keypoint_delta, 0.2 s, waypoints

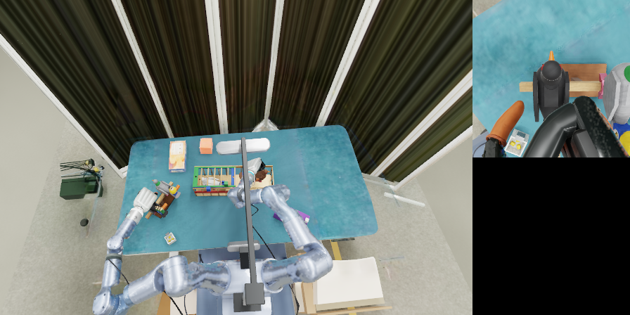R 90 1203 606, -1 100 1, 0 -1 100, 50, tips -41 87 122, -59 128 142, -43 77 79, -57 76 66, -73 78 57. L -464 1190 445, -13 99 10, 47 -3 88, 66, tips 17 82 132, 33 143 143, 30 84 80, 44 81 69, 59 84 56. Camera 1354, -2 86 51, 100 2 0

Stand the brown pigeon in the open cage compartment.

R501507501500499551500500452t500500500i500500500l500500500 L500500500502500505498500495t500500500i500499500l500500500
